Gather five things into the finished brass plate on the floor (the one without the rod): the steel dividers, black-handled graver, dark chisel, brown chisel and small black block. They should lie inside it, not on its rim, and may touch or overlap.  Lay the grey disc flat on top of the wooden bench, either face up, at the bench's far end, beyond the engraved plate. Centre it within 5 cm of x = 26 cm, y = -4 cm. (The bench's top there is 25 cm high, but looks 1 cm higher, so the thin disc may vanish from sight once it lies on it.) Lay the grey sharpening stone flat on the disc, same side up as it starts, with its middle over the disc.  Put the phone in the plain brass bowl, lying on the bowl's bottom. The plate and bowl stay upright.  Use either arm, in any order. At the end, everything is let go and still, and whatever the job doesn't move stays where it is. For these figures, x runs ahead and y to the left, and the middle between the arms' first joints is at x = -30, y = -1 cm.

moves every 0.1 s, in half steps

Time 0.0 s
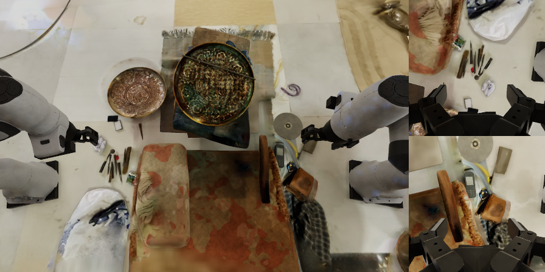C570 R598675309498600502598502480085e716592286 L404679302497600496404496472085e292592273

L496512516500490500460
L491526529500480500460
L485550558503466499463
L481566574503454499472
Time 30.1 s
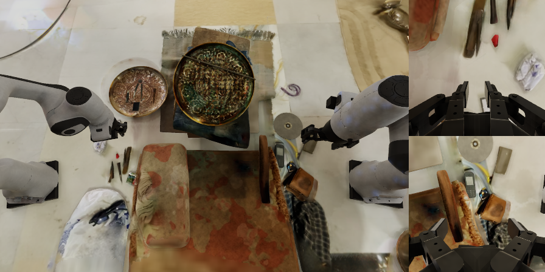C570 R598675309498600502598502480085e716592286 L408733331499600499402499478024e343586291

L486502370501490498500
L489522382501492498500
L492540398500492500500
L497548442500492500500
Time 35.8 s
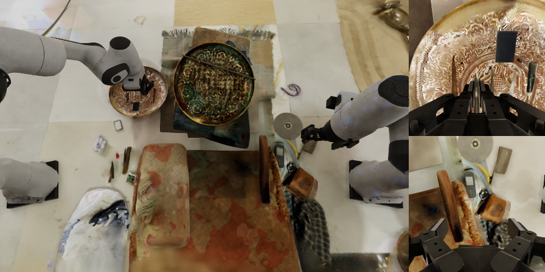C570 R598675309498600502598502480085e716592286 L429742393499600500400499496007e365608325

L502528505
L502520505
L502512505500500500514
L502504505500500500510
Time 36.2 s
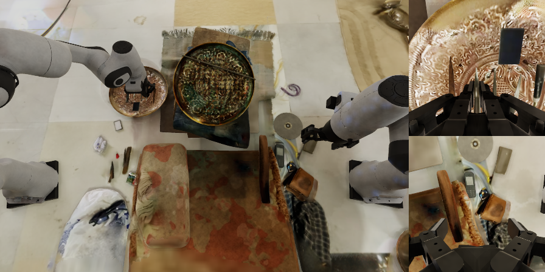C570 R598675309498600502598502480085e716592286 L429747393500600499400499496012e367611327

L501496503500500500509
L499496502
hold
hold
hold
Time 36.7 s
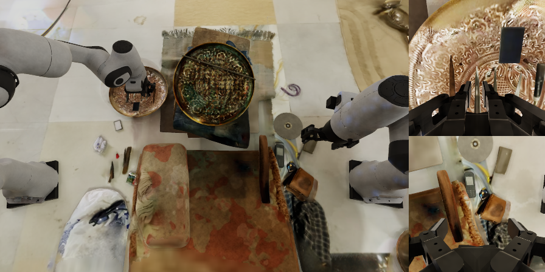C570 R598675309498600502598502480085e716592286 L429746394500600500400499496017e367611327

hold
hold
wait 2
L503480495
L505458491
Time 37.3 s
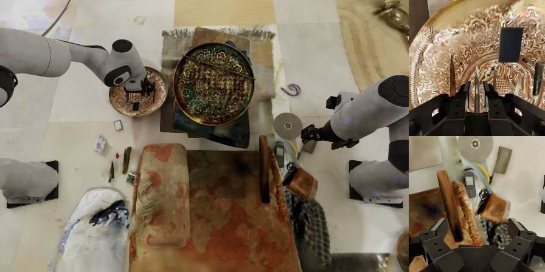C570 R598675309498600502598502480085e716592286 L429744393500600500400500497017e366609326

L521432461500494500483
L534424437500488500483
L553452406500484500486
L559482395500478500500
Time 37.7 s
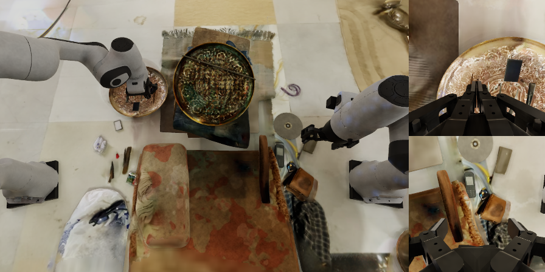C570 R598675309498600502598502480085e716592286 L438731379500600499401500487001e365602316

L564518398500474500500
L569530406500472500500
L563550443500476500500
L555568473502480501499
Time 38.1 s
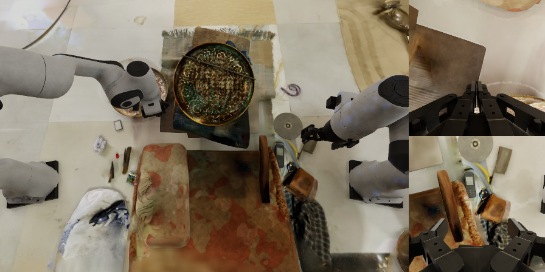C570 R598675309498600502598502480085e716592286 L451738361499600498405499469001e372605312

L538562498503486499499
L526542498501492498499
L513524498
L506526501500496500499
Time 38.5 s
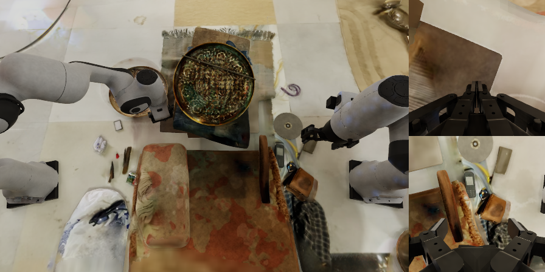C570 R598675309498600502598502480085e716592286 L455747361500600499407499463001e378611314

L504524500
L506512501
L504502502
L501506503
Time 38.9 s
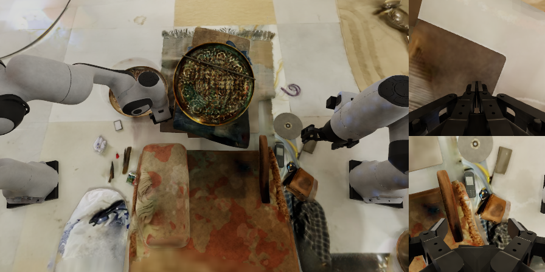C570 R598675309498600502598502480085e716592286 L456749361500600499407499463001e379612315

L500510500
L503514499
L506514501
L509518500
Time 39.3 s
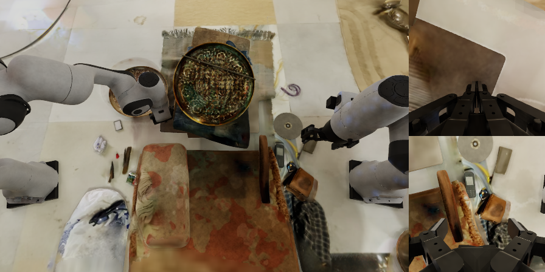C570 R598675309498600502598502480085e716592286 L456750361500600499407499463001e379613315

L507518499
L504518500
L503518499
L503518499
L503518499
L503518499
L503518499
L503518499
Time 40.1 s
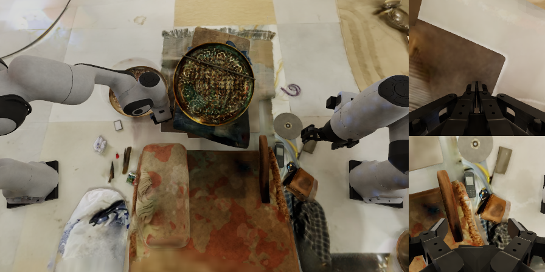C570 R598675309498600502598502480085e716592286 L456750361500600499407499463001e380613315

R507514513500498500462 L503518499
R515528526499498502462 L503518499
R528556554501496503465 L503516499
R537572570500494504474 L503518499
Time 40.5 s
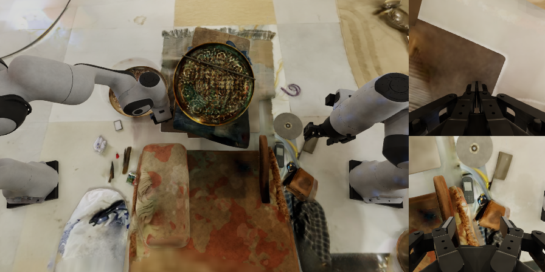C570 R602683316498600501598503482059e717592286 L456750361500600499407499463001e380613315

R542584577500494504483 L503518499
R541584579500494504493 L503518499
R539584578502494505500 L503518499
R535586578500494504500 L503516499
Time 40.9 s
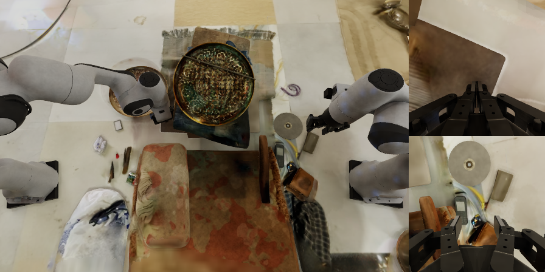C570 R611700332494600501599506487047e714591287 L456750361500600499407499463001e380613315

R532592576500494504500 L503516499
R525594575501494503500 L503518499
R516590563501494503500 L503518499
R510582553501494503500 L503518499
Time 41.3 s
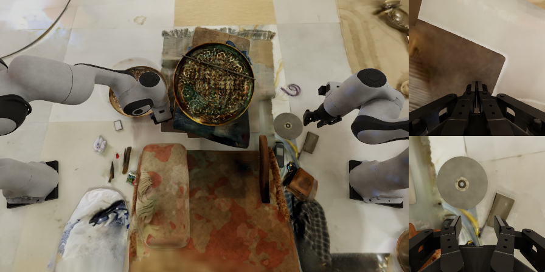C570 R617719346493600501599507491047e699586294 L456750361500600499407499463001e380613315

R502558535 L503518499
R498538521501498503500 L503518499
R494514506 L503516499
R498504504 L503518499
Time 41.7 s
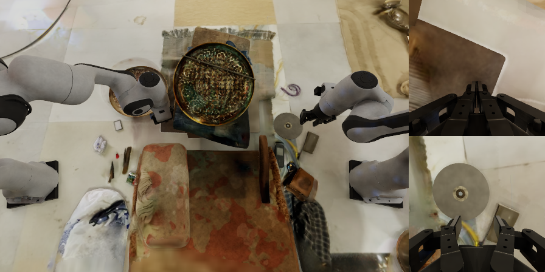C570 R617726350491600501599509492047e688584300 L456750361500600499407499463001e380613315

L501518498
L503518499
L503518499
L503518499
L503518499
L503516499
R501524507 L501518498
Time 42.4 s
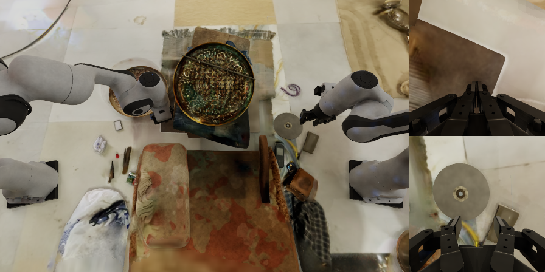C570 R617727350491600501599509492047e686585301 L456750361500600499407499463001e380613315

R502546513500504500500 L501518498
R503580524500506500500 L501518498
R502594530500508500500 L503516499
R498578529500506500500 L501518498
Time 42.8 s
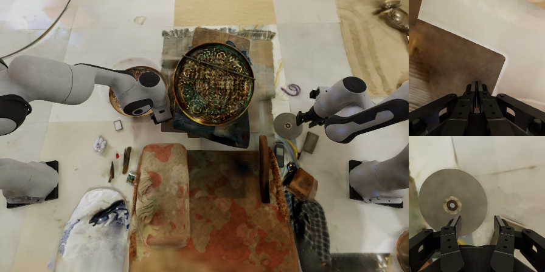C570 R617740354492600501599508488047e666587307 L456750361500600499407499463001e380613315

R498564521e367536506 L501518498
R503558515e391536512 L501518498
R506558510502504501500e408538518 L501518498
R499536502e447524514 L501518498
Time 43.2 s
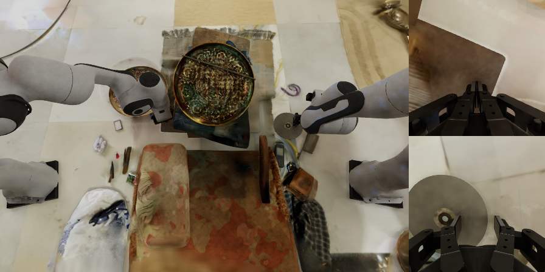C570 R618750357491600501599509486047e649592309 L456750361500600499407499463001e380613315

R496512503 L501518498
R500500500 L501518498
R500500500500500500500 L501518498
L501518498
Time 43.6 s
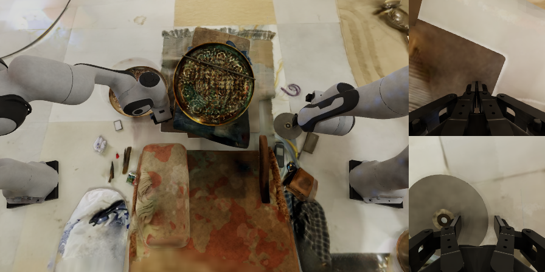C570 R618750357491600501599509486047e647593309 L456750361500600499407499463001e380613315

L501518498
L501518498
L501518498
L501518498
R500502500 L501518498
L501518498
L501518498
